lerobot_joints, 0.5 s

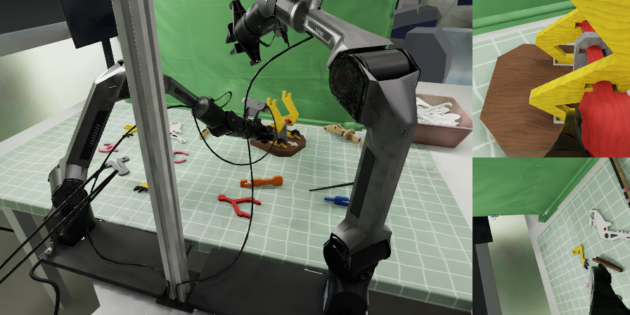R joints 41 93 -101 2 43 79, 360 30 364, 60 60 -53, -28 -46 -84, 23. L joints -42 124 -77 -45 -22 32, 470 -50 77, 81 -39 -44, -43 -90 1, 44. Camera -390 -207 531, 81 25 -54, 29 -96 0
{"right_j1.pos": 41.2, "right_j2.pos": 93.3, "right_j3.pos": -101.1, "right_j4.pos": 1.6, "right_j5.pos": 42.8, "right_j6.pos": 79.2, "right_grip.pos": 23, "left_j1.pos": -41.9, "left_j2.pos": 123.6, "left_j3.pos": -76.6, "left_j4.pos": -44.6, "left_j5.pos": -21.8, "left_j6.pos": 32.5, "left_grip.pos": 44}

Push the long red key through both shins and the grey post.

{"right_j1.pos": 41.2, "right_j2.pos": 93.3, "right_j3.pos": -101.1, "right_j4.pos": 1.6, "right_j5.pos": 42.8, "right_j6.pos": 79.2, "right_grip.pos": 23, "left_j1.pos": -41.6, "left_j2.pos": 124.9, "left_j3.pos": -79.3, "left_j4.pos": -46.6, "left_j5.pos": -20.8, "left_j6.pos": 35.0, "left_grip.pos": 0}
